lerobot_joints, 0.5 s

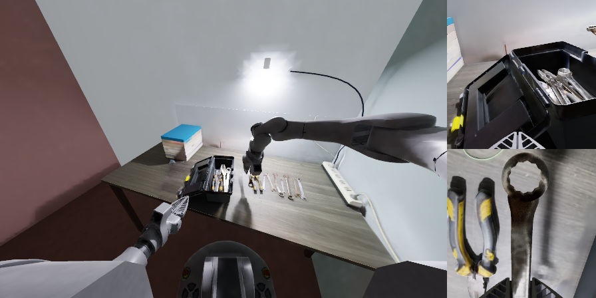R joints 17 -42 -100 -94 -39 29 62, 477 -135 134, 40 -2 -92, -3 100 -4, 15. L joints 124 11 -7 -133 -1 4 -13, 280 201 130, 93 -25 -28, -30 -95 -14, 0. Base. Camera -119 25 652, 86 0 -51, 0 -100 1
{"right_j1.pos": 16.6, "right_j2.pos": -42.0, "right_j3.pos": -99.9, "right_j4.pos": -94.3, "right_j5.pos": -39.0, "right_j6.pos": 29.2, "right_j7.pos": 62.3, "right_grip.pos": 12, "left_j1.pos": 123.6, "left_j2.pos": 11.3, "left_j3.pos": -7.1, "left_j4.pos": -133.5, "left_j5.pos": -1.2, "left_j6.pos": 4.2, "left_j7.pos": -13.1, "left_grip.pos": 0, "forward.pos": 0.0, "left.pos": 0.0, "turn_left.pos": 0.0}

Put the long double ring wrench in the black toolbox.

{"right_j1.pos": 20.0, "right_j2.pos": -33.3, "right_j3.pos": -103.1, "right_j4.pos": -94.8, "right_j5.pos": -33.5, "right_j6.pos": 19.6, "right_j7.pos": 67.7, "right_grip.pos": 0, "left_j1.pos": 123.6, "left_j2.pos": 11.3, "left_j3.pos": -7.1, "left_j4.pos": -133.5, "left_j5.pos": -1.2, "left_j6.pos": 4.2, "left_j7.pos": -13.1, "left_grip.pos": 0, "forward.pos": 0.0, "left.pos": 0.1, "turn_left.pos": 0.0}
